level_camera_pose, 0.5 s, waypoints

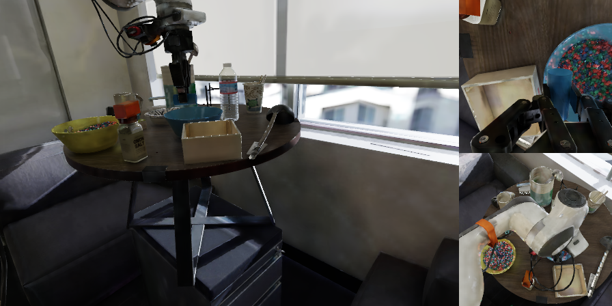R -127 106 691, 1 100 -8, 5 8 100, 29. Camera 229, -2 36 93, 100 5 0
R468526423501600492505508600029

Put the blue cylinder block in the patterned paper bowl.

R444531471500600498472502596000
